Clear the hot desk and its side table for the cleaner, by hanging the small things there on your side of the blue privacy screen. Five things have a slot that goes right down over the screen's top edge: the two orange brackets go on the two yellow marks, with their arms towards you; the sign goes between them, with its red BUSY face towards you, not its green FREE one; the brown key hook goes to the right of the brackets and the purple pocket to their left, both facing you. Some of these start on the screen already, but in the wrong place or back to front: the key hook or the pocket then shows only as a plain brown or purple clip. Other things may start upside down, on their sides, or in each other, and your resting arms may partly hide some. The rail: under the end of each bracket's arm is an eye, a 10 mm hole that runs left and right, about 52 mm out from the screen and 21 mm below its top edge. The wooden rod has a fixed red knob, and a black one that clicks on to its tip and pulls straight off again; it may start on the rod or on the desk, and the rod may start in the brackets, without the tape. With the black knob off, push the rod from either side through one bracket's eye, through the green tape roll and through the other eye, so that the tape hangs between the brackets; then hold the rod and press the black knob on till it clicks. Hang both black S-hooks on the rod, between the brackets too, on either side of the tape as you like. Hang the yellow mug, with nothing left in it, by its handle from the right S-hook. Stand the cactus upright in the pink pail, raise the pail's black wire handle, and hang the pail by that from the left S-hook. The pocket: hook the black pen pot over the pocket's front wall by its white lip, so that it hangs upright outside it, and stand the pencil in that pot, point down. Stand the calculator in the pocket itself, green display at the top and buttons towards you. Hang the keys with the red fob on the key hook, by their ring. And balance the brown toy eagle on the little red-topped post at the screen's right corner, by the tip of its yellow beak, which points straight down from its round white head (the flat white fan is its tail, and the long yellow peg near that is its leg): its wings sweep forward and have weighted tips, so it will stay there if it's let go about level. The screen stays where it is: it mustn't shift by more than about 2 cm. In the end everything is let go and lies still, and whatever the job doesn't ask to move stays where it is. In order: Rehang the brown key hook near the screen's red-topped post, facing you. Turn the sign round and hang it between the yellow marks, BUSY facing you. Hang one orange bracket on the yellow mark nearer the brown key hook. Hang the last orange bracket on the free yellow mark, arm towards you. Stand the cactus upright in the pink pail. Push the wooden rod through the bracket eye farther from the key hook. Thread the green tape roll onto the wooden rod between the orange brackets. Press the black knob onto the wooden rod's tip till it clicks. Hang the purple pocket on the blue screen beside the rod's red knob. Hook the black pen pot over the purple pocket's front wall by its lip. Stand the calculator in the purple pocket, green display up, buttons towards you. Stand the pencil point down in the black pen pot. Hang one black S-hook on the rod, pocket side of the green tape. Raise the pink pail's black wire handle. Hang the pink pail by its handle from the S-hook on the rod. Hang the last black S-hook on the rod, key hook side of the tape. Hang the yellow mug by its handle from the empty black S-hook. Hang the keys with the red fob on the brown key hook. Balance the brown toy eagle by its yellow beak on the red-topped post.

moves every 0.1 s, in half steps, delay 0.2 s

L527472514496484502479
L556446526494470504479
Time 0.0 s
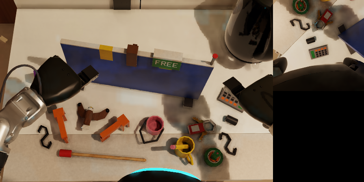C566 R563680323492598518427482566095e581656253 L465678331506595531583478551100e432657270

L581424534492460505469
L581426534489456509478
L583432536487454509469
L587436538487452511478
L585448544487444513477
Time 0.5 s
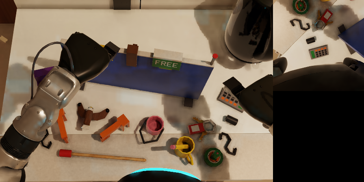C566 R563680323492598518427482566095e581656253 L483661339496596527568483571062e444657284

L588458548485440515486
L568488545487436515492
L545512541487434517500
L518538529491444515500
L496546522493450515500
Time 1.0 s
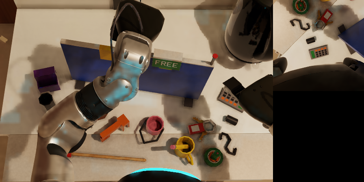C566 R563680323492598518427482566095e581656253 L503654348482598511536496593039e469647300

L489528513501470510500
L493502509507486508500
L496486506509498507500
L502486504509502507500
L502488504506502506500
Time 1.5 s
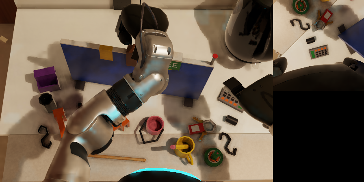C566 R563680323492598518427482566095e581656253 L502661350477597500515503599039e479646300

L502486504506502506500
L502488502506502504500
L502494502
hold
hold
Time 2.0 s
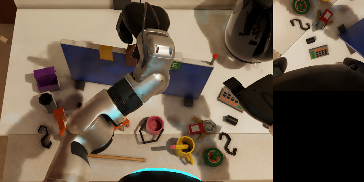C566 R563680323492598518427482566095e581656253 L502659350475597504515500599039e479646300

hold
L488516503
L475530508500502500500
L476538506
L486534503
L496530500
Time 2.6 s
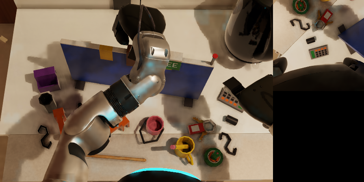C566 R563680323492598518427482566095e581656253 L499663351474596504516500599039e478648299

L496528500
L498520498498500498470
L502512498498500498470
L504506498498500498480
L502506498500502498492
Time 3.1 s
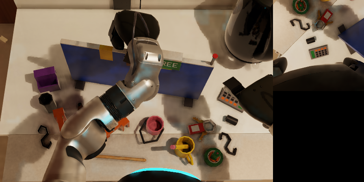C566 R563680323492598518427482566095e581656253 L498667352474596504516500599020e476651299

L502506498500502500492
L502506498500502500492
L502500498
L502494498
L502488498
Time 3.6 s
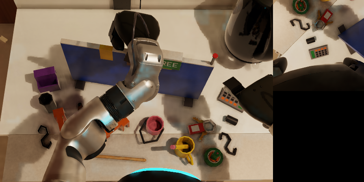C566 R563680323492598518427482566095e581656253 L498667352474596505516499599020e476651299

L502484498
L500480500
L498478500
L498478500
L498478500
L498478500
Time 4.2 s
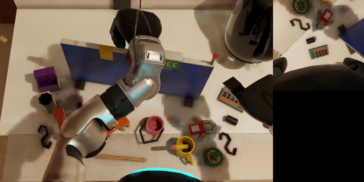C566 R563680323492598518427482566095e581656253 L499664351473596505517499599020e476649299

L496478500
L496478500
L496478500
L498478500
L498478500
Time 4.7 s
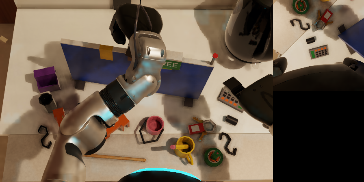C566 R563680323492598518427482566095e581656253 L499661351473596505517499599020e476647300

L496478500
L496478500
L496478500
L496478500
L494478500
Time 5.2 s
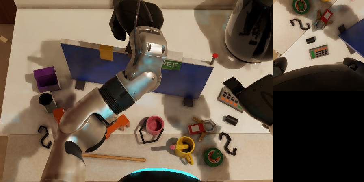C566 R563680323492598518427482566095e581656253 L499657351473596505517499598020e476645300

L494478500
L496480500
L496482500
L496486500
L496490498
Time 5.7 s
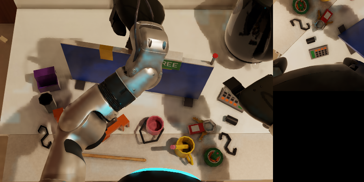C566 R563680323492598518427482566095e581656253 L499653352473596506517499598020e476643301

L494494498
L494494500
L495484490506518500490
L495476480514536501490
L501476462524558502490
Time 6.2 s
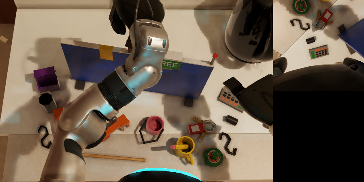C566 R563680323492598518427482566095e581656253 L498652351473596507519499598020e473644300

L514482447528570502490
L515486439532572502490
L517492435530570502490
L521500434528566502490
L519504438526562500490
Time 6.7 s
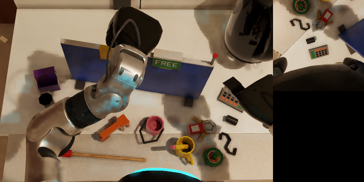C566 R563680323492598518427482566095e581656253 L498652341479591535561484577020e458651297

L518512441526560500490
L518514441526558500490
L521522436528564500490
L523528432530568502490
R456486497480494503479 L523536430532576504490
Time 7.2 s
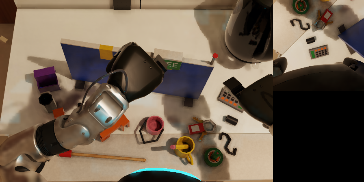C566 R563680323492598518427482566095e580656255 L502656328499582557589474538020e445657287

R412472497460490507479 L529538430534582501490
R369458494447484512465 L526536440532578504490
R363462488441484510473 L524536448530572504490
R365464488439486511466 L515532461524560504490
R371470486438486509476 L510532469520550504490
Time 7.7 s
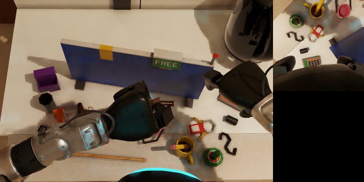C566 R544672324487599495423494563063e575655267 L508664315535566566594474476020e436657279

R378480481432486507486 L503520484510528505490
R386486478430486507494 L500510494504512502490
R416506472434486507500 L498504500
R443522468440486506500 L496502502
R476518478464492503500 L496502502
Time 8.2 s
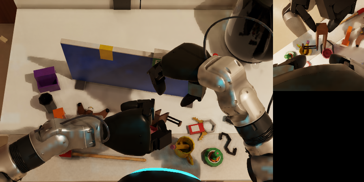C566 R517666321483585449415514551040e561653285 L509667311549561563586479453020e435656278

R487506489484494499500
R496498496
R496496496
R494496496
R494494496
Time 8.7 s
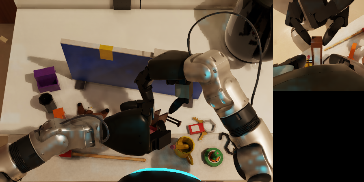C566 R515669319483575436414521547040e557653288 L509668311548561563586480453020e435656278

R496496498
R496498498
hold
hold
hold
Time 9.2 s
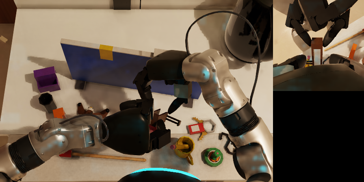C566 R514668318485575436413521545040e557652288 L509668311548561563586479454020e435656278

hold
R501508492
R503514488504498500500
R505518486
R505516488
R504512494
R504512496
R504516496
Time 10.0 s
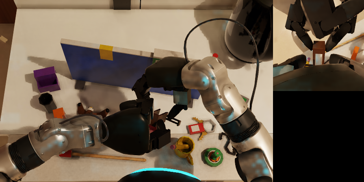C566 R514670315486576436412520543040e558655286 L509668311548561563586479454020e435656278

R503518492
R502516494
R502512498502502498470
R504508502502502498470
R504506502502502498479
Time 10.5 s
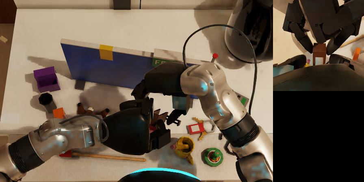C566 R513672313486576437412520543032e559656285 L509668311548561563586479454020e435656278

R504506502500504498491
R504506502500502498491
R504506502500502498492
R504504502
R504504502
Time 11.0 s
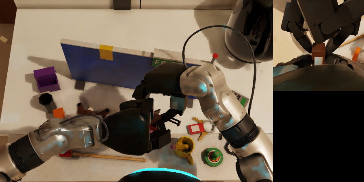C566 R513672314486576437412520544021e559656285 L509668311549561562586479453020e435656278

R504504500
R504504500
R504502500
R504502500
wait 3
L500498500500500500518
L500498500500500500518
L500498500500500500511
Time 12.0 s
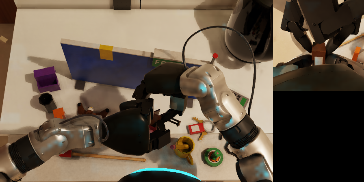C566 R513673314486577437412520544020e559656285 L509668311548561562586479454020e435656278

R496498500 L500500500500500500508
R494496500 L500500500500500500506
R494496498 L500500500500500502506
R494496498 L500502498500500502505
R496496500 L493486488500500502505
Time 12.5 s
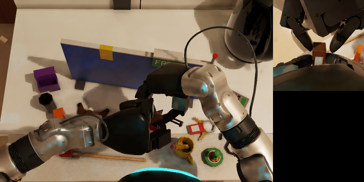C566 R515674314486576437413521545020e559657285 L509667311548561563586479454026e435655278

R496496500 L486468479500500500505
R496496500 L482462475490498495500
R496496500 L486464475479494488500
L483474481460488481500
L479478486450482476500
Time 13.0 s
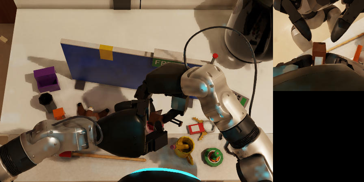C566 R514673314486577437413521545020e559657285 L506662308548563561587476456027e432652275

L469488488439478468500
L461492487433476465500
L451500490429474463500
L445502494429474461500
R510468493497516516490 L440512496429472461500
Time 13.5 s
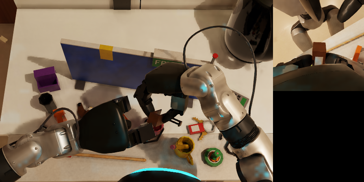C566 R514673314486577437413521545020e560657284 L498661305554575538583445490027e427648267

R519434485496534532490 L436516501429472461500
R533402486495550546490 L432522501429472461500
R537386491494558553490 L430522501431472459500
R547392511492566553490 L426526502431472461500
R554400528492570551490 L426526504431472461500
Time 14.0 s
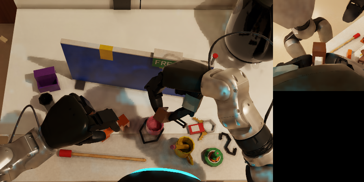C566 R518659312454569444424503565020e564657282 L483667304569572510562434543027e424641258

R560432554489572547490 L432524501433474463500
R564456573487574545490 L438526497435476467500
R561494588485572539490 L447520494446480472500
R557524596482568533490 L456516495452484477500
R551552594484562523490 L472512496471490486500
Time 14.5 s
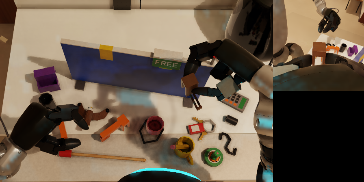C566 R528644323412541475468488594020e566657280 L470672304585553495535451580027e423639255

R543568589483554517490 L486508495485494493500
R533570570487544511490 L494508494494498498500
R528566554488536507490 L496508494
R521556541492528503490 L496506496
R514552533492522501490 L496506496
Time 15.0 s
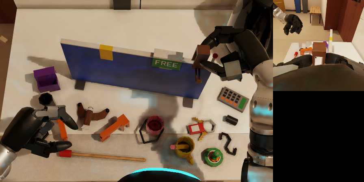C566 R534654339403524504503496600020e560661281 L467672304588546493529459587027e423638254

R511536519494514498490 L498506496
R509522507496506496490 L498504498
R506512502500502494490
R504510500500500494490
R502510500
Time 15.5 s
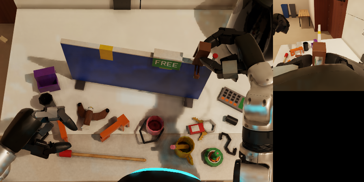C566 R536661344403521515515501599020e557664281 L466673303588546492529460587027e423638254

R502510500
R502508500
R500506498
R500502500
R500500500
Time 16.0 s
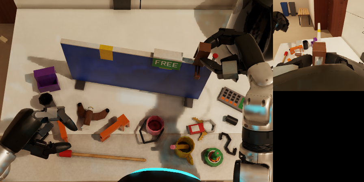C566 R537662344404523515515501599020e557664281 L466673303588546492529460587027e423638254

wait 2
R500494500502500498490
R502490500504498496490
R502484500504498494490
R502482502506498494490
R500488502504498496490
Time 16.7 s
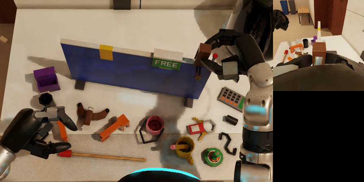C566 R537661344404526515515500599020e558664281 L466673303588546492529460587027e423638254

R500496502
R498504500
R500512500
R500520502
R500522502
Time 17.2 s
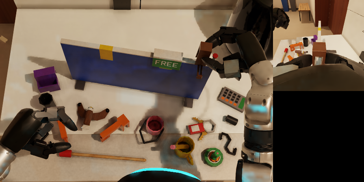C566 R537661344405528514514498599020e558663281 L466673303588546492529460587027e423638254

R500524502
R500522500
R500524500
R500522500
R500524500
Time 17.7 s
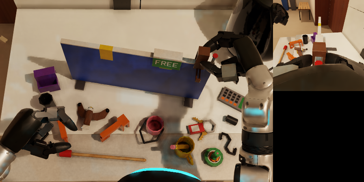C566 R537665344405528514514498599020e558665279 L466673303588546492529460587027e423638254

R500524500
R500516500
R498514500
R498514500
R500516500
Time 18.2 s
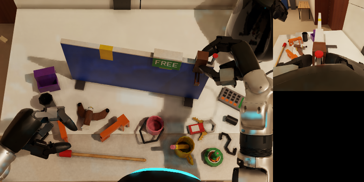C566 R538670344405528514514498599020e557667278 L466673303588546492529460587027e423638254

R500516500
R498516500
R498516500
R498510500
R498504500
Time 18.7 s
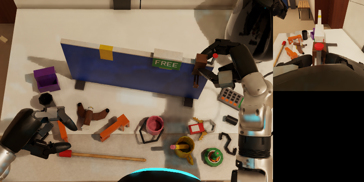C566 R538673344405529514514498599020e557668277 L466673303588546492529460587027e423638254

hold
hold
R498502498500500504519
R498502498500500504519
R500500500500500504512
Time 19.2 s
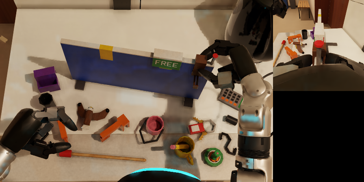C566 R538674344405528514514498599020e557668277 L466673303588546492529460587027e423638254

R498498500500500502510
R498500500500500502508
R500498500500500500506
R500498500500500500506
R500500500500500500505
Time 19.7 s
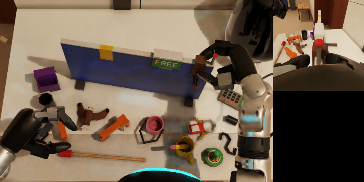C566 R538674344405527515514498599028e557668276 L466673303588546492529460587027e423638254

R520492497500500500505
R540486493500500500505
R544474493499500488505
R536466493496500476505
R512454497493500460506
R494446500490502451506
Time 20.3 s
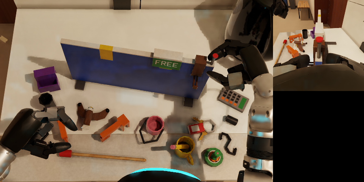C566 R543671343406530514514498599028e560666277 L466673303588546492529460587027e423638254

R474444506490504445507
R462450507488506443507
R444460508487508435507
R437472511485510429506
R437496515487510427505
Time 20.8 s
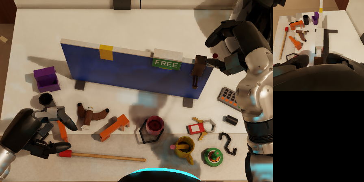C566 R538657344423563510511498599030e560653285 L466673303588546492529460587027e423638254

R449522514487514429505
R471540512489514437505
R489544513494514444505
R503528510497510466505
R511508509503508484505
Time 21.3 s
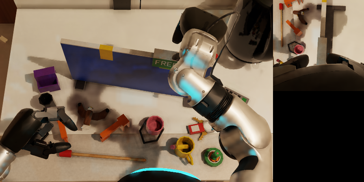C566 R522658345462593502512503599031e546639294 L466673303588546492529460587027e423638254

R515490509506506494505
R511488507506504498505
R511490507506504498505
R509488507506504498505
R506492506504504498505
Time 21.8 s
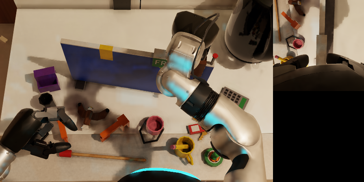C566 R523662345472596501514503599031e543639295 L466673303588546492529460587027e423638254

R504494504502502500505
R500496502502500500505
R500498500500500500505
R500500500500500500505
R500500500500500500505
